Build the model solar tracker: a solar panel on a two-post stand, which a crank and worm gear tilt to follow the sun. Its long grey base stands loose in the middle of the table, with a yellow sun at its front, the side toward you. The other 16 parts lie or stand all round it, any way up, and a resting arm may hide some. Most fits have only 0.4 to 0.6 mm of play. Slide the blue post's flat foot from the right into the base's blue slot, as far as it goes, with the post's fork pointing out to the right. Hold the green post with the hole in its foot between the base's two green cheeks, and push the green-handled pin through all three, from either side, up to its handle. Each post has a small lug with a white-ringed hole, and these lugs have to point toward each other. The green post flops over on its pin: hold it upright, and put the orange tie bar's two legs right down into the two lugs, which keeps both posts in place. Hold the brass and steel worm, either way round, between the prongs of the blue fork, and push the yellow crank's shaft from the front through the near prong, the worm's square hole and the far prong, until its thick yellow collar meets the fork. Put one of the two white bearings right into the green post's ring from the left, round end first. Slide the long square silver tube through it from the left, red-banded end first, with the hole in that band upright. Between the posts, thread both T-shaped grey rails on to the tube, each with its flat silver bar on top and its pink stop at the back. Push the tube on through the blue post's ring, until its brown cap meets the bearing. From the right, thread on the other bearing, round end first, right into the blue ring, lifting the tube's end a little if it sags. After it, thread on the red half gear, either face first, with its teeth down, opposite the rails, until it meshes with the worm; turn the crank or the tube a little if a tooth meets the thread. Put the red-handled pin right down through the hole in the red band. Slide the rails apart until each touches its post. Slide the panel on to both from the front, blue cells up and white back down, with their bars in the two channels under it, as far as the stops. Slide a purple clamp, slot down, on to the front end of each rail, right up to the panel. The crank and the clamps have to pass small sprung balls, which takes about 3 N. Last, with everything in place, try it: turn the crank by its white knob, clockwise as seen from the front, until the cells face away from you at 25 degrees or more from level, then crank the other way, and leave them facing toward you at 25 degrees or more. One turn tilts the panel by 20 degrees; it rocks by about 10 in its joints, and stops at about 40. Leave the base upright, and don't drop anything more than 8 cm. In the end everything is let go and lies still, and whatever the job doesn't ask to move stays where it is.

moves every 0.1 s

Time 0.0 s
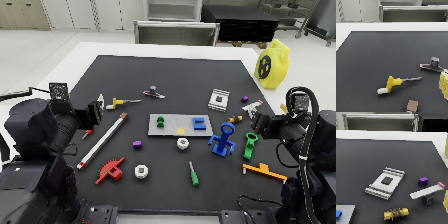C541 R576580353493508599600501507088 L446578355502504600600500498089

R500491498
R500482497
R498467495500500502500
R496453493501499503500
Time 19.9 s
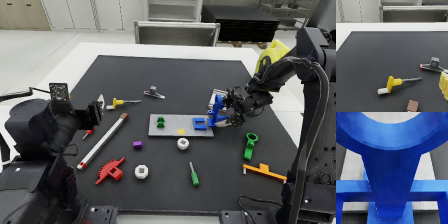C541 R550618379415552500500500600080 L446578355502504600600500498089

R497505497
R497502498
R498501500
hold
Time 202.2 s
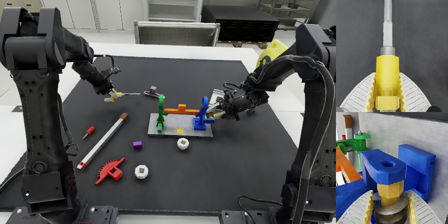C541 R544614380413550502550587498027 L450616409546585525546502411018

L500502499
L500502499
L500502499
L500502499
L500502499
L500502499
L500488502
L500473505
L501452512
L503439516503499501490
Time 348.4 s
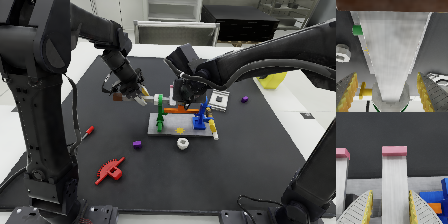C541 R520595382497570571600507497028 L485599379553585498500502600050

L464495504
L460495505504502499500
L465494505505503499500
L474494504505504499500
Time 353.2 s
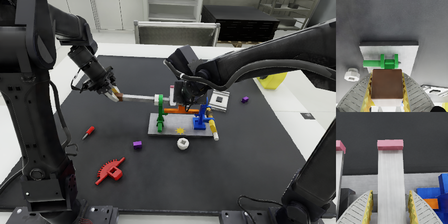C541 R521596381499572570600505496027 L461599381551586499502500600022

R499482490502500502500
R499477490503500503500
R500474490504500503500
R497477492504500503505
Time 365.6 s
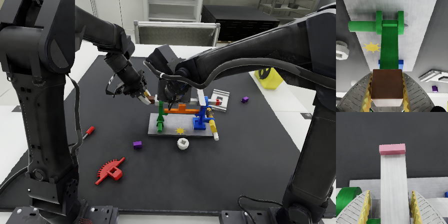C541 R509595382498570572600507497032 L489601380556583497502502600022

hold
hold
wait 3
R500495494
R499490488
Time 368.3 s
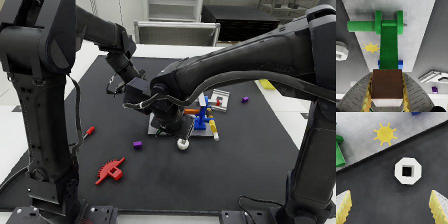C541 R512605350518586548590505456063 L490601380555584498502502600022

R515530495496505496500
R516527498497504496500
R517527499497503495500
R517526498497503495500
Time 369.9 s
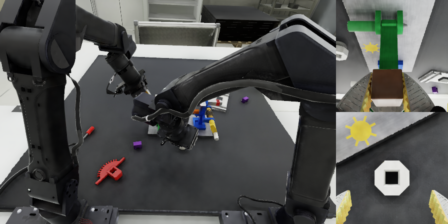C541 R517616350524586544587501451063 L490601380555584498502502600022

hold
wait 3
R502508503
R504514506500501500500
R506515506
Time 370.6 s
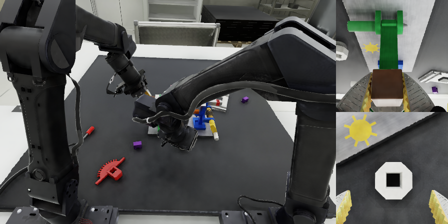C541 R517618351523586545587502451063 L490601380555584498502502600022

R506512505
R504509505
R503508505
R504508504
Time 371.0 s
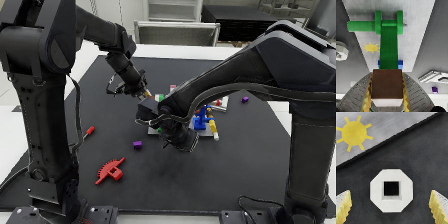C541 R519622352524586544587501450063 L490601380555584498502502600022

R503508504
R503507504
R503507505
R503505503
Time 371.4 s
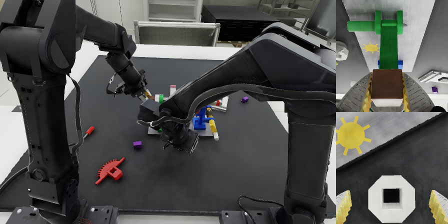C541 R520625354524586544587501450063 L490601380555584498502502600022

R502503502
hold
hold
hold
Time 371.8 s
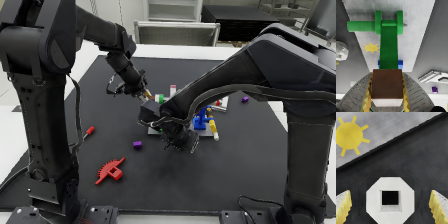C541 R520626354524586544587501451063 L490601380555584498502502600022

R500500501500500500460
R500500501500500500460
R500500501500500500460
R500499500500500500464
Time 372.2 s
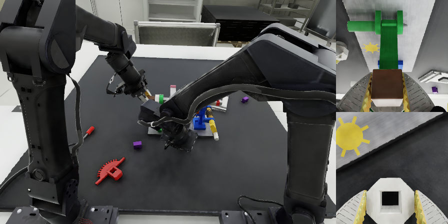C541 R520626354524586544587501451037 L490601380555584498502502600022

R500499500500500500464
R500499500500500500464
R500494500
R500488499
R499477500
R498466500
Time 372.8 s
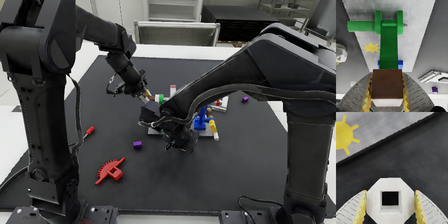C541 R522625352528587541587495451037 L490601380555584498502502600022

R492466504502500504490
R487470508504500507490
R489479507504500506490
R492484505503500504490
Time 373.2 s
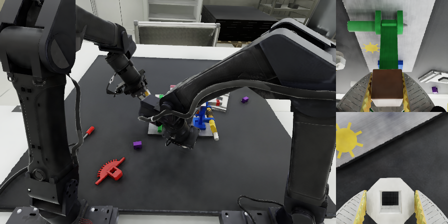C541 R522621353527587542587497451037 L490601380555584498502502600022

R492484505503500504490
R492484505503500504490
R493485505503500504490
R495490503502500503490
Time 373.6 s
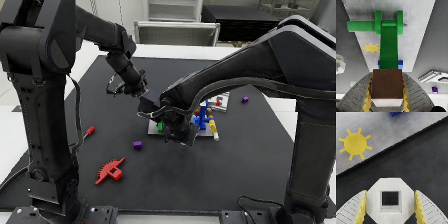C541 R520618354524587544587501451037 L490601380555584498502502600022

R498496501
hold
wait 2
R497489502
R494477505 L501499499
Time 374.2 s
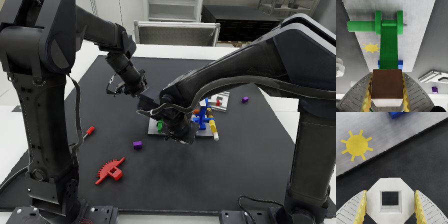C541 R520615354525587543587499451037 L490601380555584498502502600022

R491465507500500502490
R490459508500500503490
R493469506500500503490
R495470504499501503490
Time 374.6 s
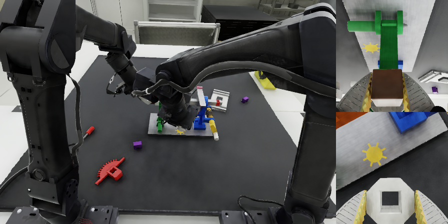C541 R518603356524587543587501450037 L490601380555584498502502600022

R500468501496501502490
R499469502497501503490
R501466502496502506490
R506465499493503506490
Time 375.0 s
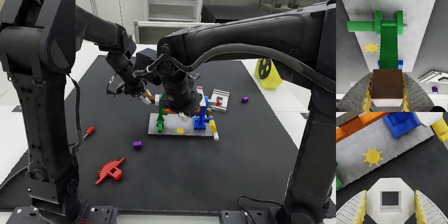C541 R519592356524590537585499448037 L490601380555584498502502600022

R508463498492504506490
R511466497489506509490
R515470494485508511490
R516480494483509513490
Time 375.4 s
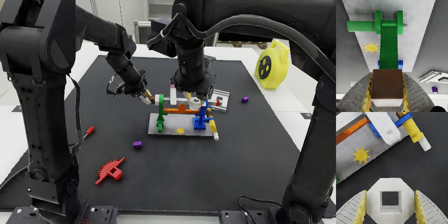C541 R526579356521595524580497440037 L490601380555584498502502600022

R512488494482509515490
R509497494481508516490
R507502495481508516490
R506505498482508517490
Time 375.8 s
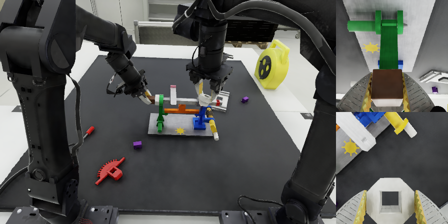C541 R533576356509599505572497431037 L490601380555584498502502600022

R504507499482508518490
R504509502482509518490
R503511505482509519490
R504513509483509520490
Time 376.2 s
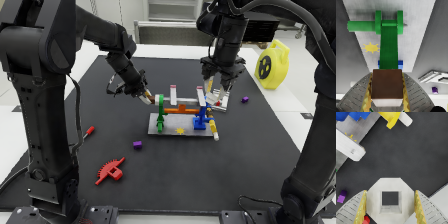C541 R538577358492599491563498422037 L490601380554584498502502600022

R505515511483509520490
R506515512484509521490
R507515515486509521490
R509514517488510522490
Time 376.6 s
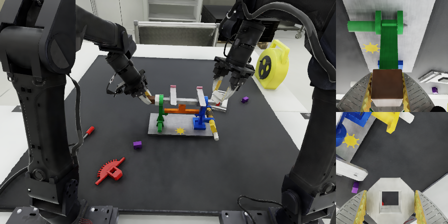C541 R545580363472594481552498414037 L490601380554584498502502600022

R510513519489510523490
R512513520491511524490
R513514522492511524490
R515514522494512524490
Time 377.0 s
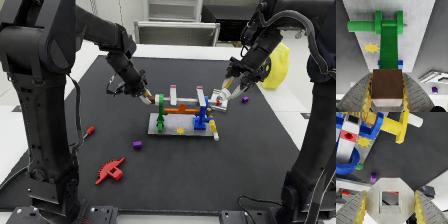C541 R553583370451585480538500408037 L490601380554584498502502600022

R517515523496513524490
R518516522497514524490
R519518521498514524490
R518523519498515524490
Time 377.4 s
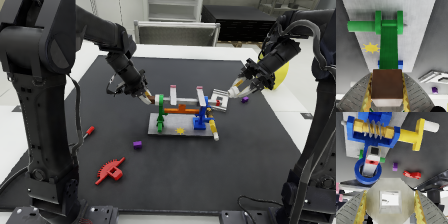C541 R563585377433573489522505402037 L490601380554584498502502600022

R516525516497515523490
R507520510497510518490
R500522507496510517490
R496525505496510517490
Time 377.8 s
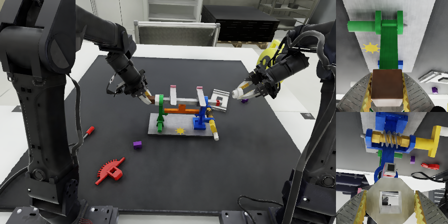C541 R568590381422563498509508401037 L490601380554584498502502600022

R496526503494510517490
R493523499493508514490
R488519497493506511490
R486516496493504510490
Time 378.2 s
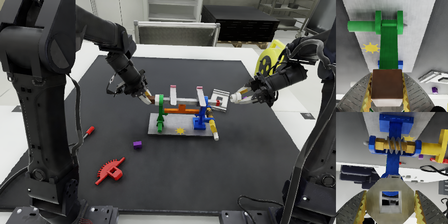C541 R568595381417556502502507400037 L490601380554584498502502600022

R486514496493503509490
R486513496493503508490
R486515495493503507490
R484515494493503507490
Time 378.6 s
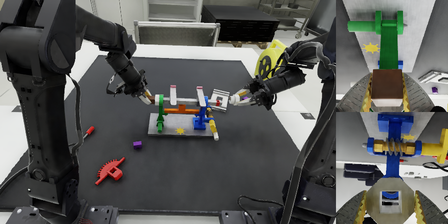C541 R567597381416554503499505400037 L490601380554584498502502600022

R485512495493502507490
R486508496494501506490
R488507497495501506490
R489507497496501505490
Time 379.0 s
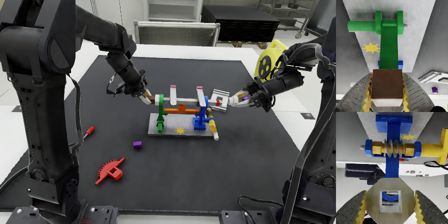C541 R566597380415553503498503400037 L490601380554584498502502600022

R489507497496500505490
R489507496496500505490
R491507498497500504490
R494507498497501503490
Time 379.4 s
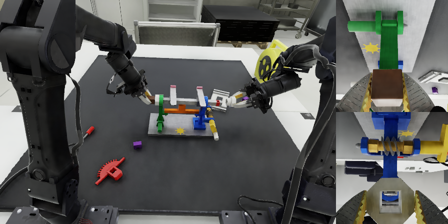C541 R564598380414551502498502400037 L490601380554584498502502600022

R498505499498501502490
R499502499
hold
hold
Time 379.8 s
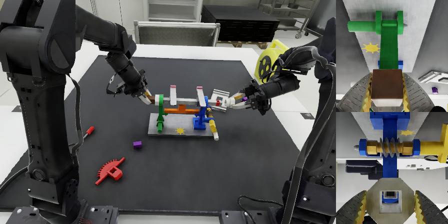C541 R563599379413549502497500400037 L490601380554584498502502600022

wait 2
R499502500
R497503500499499500490
R495502500
R495502500
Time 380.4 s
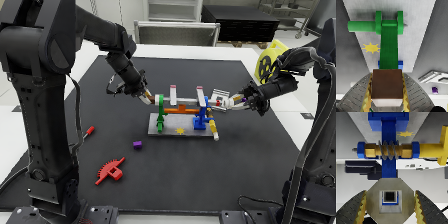C541 R562600379413549501498499400037 L490601380554584498502502600022

R495500501
R495499501
R496498500
R498498500
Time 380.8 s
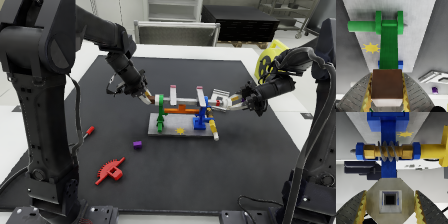C541 R561601379413549501498498400037 L490601380554584498502502600022

R500497500
R500497500
R500497500
R500497500
R500497501
R500497501
R500497501
R500497500
R500497501
R500497501
R500497500
R500497501
R500497501
R500498500
hold
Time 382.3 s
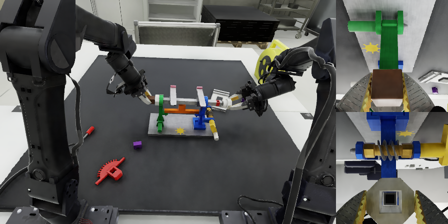C541 R561600379413549501498498400037 L490601380554584498502502600022

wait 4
R501500500
R502499500
hold
R502499501
R502499501
R502499501
R502499501
R502499501
R501499502
R501499502
R502499502
hold
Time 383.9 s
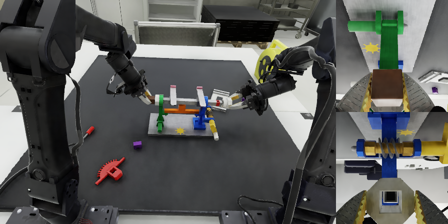C541 R561600380413549501498499400037 L490601380554584498502502600022

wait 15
R499502499
R497502499
R497502498499500501490
R497502498
R496502498
R495502498
R494502498
R492502498
R492502497
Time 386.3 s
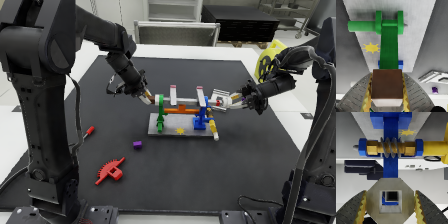C541 R560599380413549501498500400037 L490601380554584498502502600022

R493502496
R494501496
R494501496
R494501496
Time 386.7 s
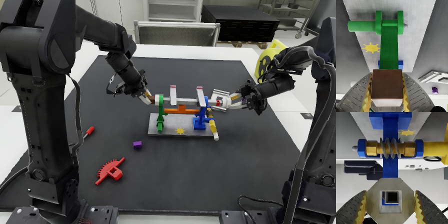C541 R560600380413549501498499400037 L490601380554584498502502600022

R495500497
R497499498
R498499499
hold
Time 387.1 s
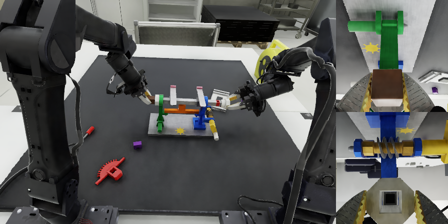C541 R559600379412548501498497400037 L490601380554584498502502600022

hold
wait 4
R498499501
R496498502
R495498502
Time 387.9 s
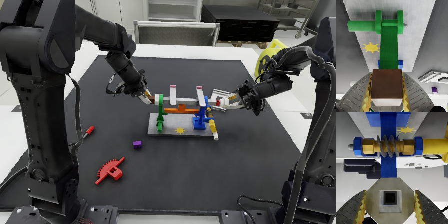C541 R558600380412548501498498400037 L490601380554584498502502600022

R494498501
R493499501
R493498501
R492499501
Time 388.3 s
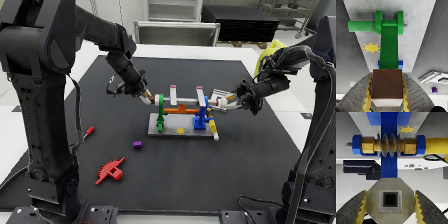C541 R556600380413549500499499400037 L490601380554584498502502600022

R492499501
R492499501
R491499501
R490499500
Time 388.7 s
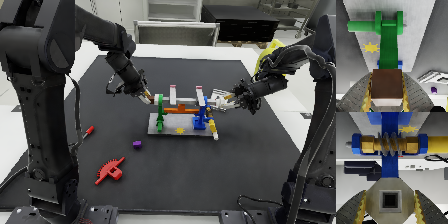C541 R554600380413550501498499400037 L489601380554584498501502600022

R489499500
R488498500
R486498499
R486498499
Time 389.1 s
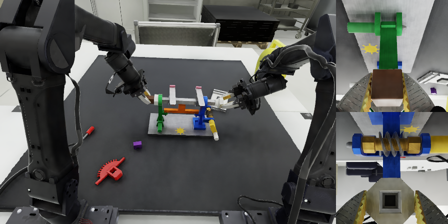C541 R553600380414551502497499400037 L489601381554584498501501600022

R484498499 L502500499
R482498499499498503490 L502500499
R481498499500498503490 L502500499
R479498499500497503490 L504501499
